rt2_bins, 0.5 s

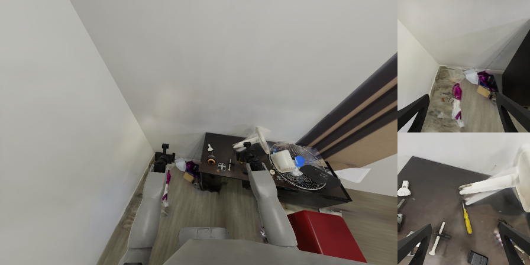R 601 -280 235, 79 -8 -61, 2 -99 15, 89. L 591 300 219, 78 10 -62, 0 -99 -16, 89. Base. Camera 158 59 958, 66 0 -75, 1 -100 0

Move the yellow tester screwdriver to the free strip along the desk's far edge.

0 128 128 128 128 128 128 2 128 128 128 128 128 128 3 144 140 131
